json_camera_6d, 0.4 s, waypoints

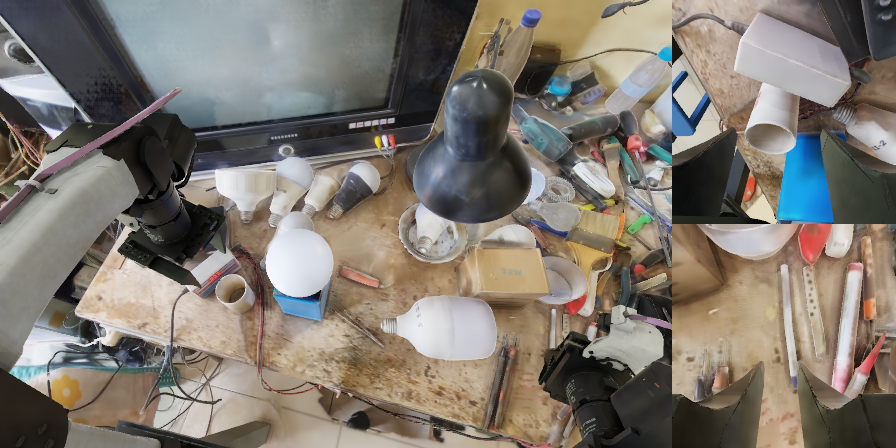R 356 211 547, 33 -35 88, 92 32 -22, 24. L -211 65 552, -12 50 86, 41 -76 50, 65. Camera 628, 0 -45 -89
{"right": {"position": [0.356, 0.211, 0.547], "rotation": [0.207, -0.878, -0.431, 0.921, 0.323, -0.216], "gripper": 0.024}, "left": {"position": [-0.211, 0.065, 0.552], "rotation": [-0.905, -0.411, 0.108, 0.407, -0.764, 0.501], "gripper": 0.065}}

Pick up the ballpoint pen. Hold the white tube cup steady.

{"right": {"position": [0.361, 0.215, 0.546], "rotation": [0.198, -0.883, -0.426, 0.912, 0.325, -0.249], "gripper": 0.024}, "left": {"position": [-0.184, 0.088, 0.546], "rotation": [-0.813, -0.395, 0.427, 0.558, -0.738, 0.379], "gripper": 0.066}}
